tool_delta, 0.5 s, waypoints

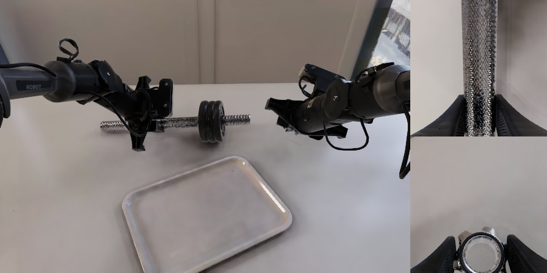R 181 403 526, -13 72 69, 92 34 -18, 46. L -116 426 563, 34 80 50, -4 55 -84, 25. Camera 460, -1 64 77, 100 2 0

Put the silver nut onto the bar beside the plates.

R503482497508489548484 L499498500501500500475
